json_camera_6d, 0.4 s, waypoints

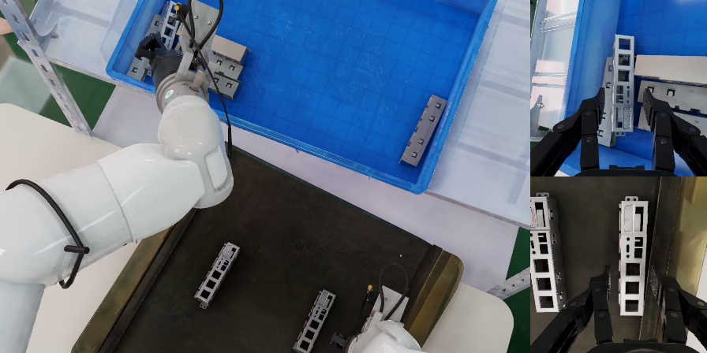R 170 316 1179, 7 24 97, 89 43 -17, 41. L -157 -219 1079, -20 -48 86, 88 31 37, 39. Camera 1285, 0 -39 -92
{"right": {"position": [0.170, 0.316, 1.179], "rotation": [0.452, -0.873, 0.183, 0.889, 0.426, -0.166], "gripper": 0.041}, "left": {"position": [-0.157, -0.219, 1.079], "rotation": [0.441, -0.823, -0.360, 0.876, 0.306, 0.373], "gripper": 0.039}}

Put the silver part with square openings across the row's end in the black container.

{"right": {"position": [0.180, 0.284, 1.129], "rotation": [0.452, -0.874, 0.179, 0.890, 0.426, -0.165], "gripper": 0.042}, "left": {"position": [-0.157, -0.219, 1.079], "rotation": [0.442, -0.822, -0.360, 0.875, 0.307, 0.373], "gripper": 0.040}}
